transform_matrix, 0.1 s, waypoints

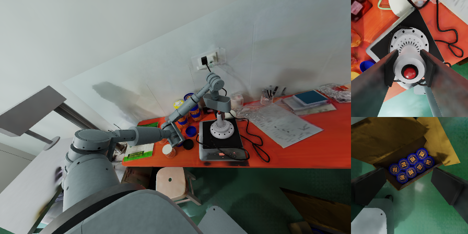R 486 -412 -145, 42 1 -91, -3 -100 -2, 88. L 679 367 197, 7 0 -100, 4 -100 1, 38. Base. Head 50 54. Camera 247 37 798, 30 69 -66, 68 -64 -36
right matrix: 0.908 -0.026 0.418 0.486 -0.032 -0.999 0.007 -0.412 0.418 -0.020 -0.908 -0.145; gripper: 0.088
left matrix: 0.997 0.038 0.072 0.679 0.038 -0.999 -0.003 0.367 0.072 0.006 -0.997 0.197; gripper: 0.038
base: 0.000 0.000 0.000
head: 0.872 0.944

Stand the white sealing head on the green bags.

right matrix: 0.907 -0.024 0.420 0.486 -0.030 -1.000 0.006 -0.411 0.419 -0.018 -0.908 -0.145
left matrix: 0.996 0.035 0.084 0.666 0.035 -0.999 -0.008 0.384 0.084 0.011 -0.996 0.231; gripper: 0.000
head: 0.868 0.940
